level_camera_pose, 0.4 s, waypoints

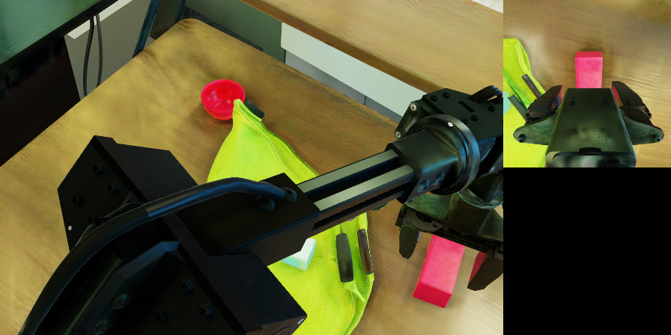R 165 503 285, -1 100 0, 91 1 -40, 51. Camera 555, 0 80 60, 100 0 0
R541626321499600500591501460051

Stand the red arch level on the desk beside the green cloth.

R541631321499600500591501459041
